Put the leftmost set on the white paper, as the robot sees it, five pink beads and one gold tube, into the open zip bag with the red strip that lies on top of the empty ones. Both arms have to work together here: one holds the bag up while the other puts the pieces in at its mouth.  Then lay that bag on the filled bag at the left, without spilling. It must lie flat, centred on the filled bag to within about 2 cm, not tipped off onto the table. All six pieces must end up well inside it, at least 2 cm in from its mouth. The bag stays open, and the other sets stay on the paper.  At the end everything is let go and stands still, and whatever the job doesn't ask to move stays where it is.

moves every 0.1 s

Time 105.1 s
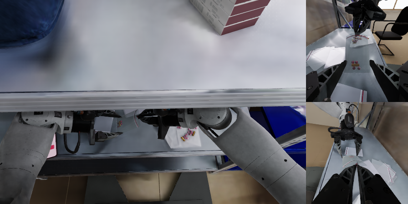C563 R488645312418554518510483598006e582587235 L474657309588546514516499401067e434590232

hold
hold
hold
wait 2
R500500501500500500507
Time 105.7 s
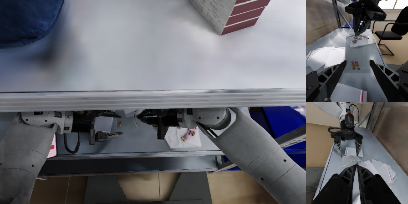C563 R487645312418554518510482598006e582587235 L474657309588546514516499401067e434590232

R500500501500500500507
R500500500500500500505
hold
hold
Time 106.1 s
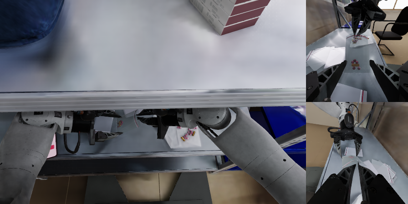C563 R487645312418554518510482598012e582587235 L474657309588546514516499401067e434590232

hold
R505496500
R511492501
R519490496
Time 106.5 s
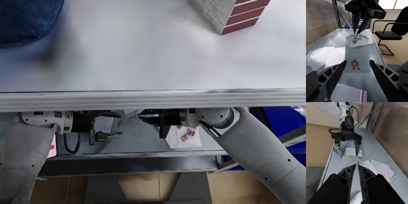C563 R489643312418554518510482598012e583587234 L474657309588546514516499401067e434590232

R520490490
R518492488
R513494491
R511496493
